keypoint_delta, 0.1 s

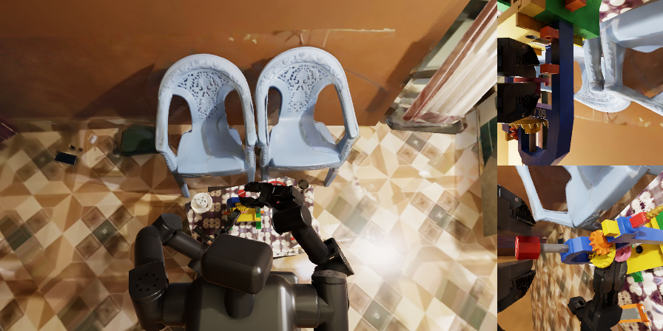R -30 1063 367, -73 63 25, -31 1 -95, 32. L -63 1260 347, 53 2 85, 2 -100 2, 7. Camera 1405, -1 90 43, 100 1 0

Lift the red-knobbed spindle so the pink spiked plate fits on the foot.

R502505500492502469512501531 L500500500500507499500493500
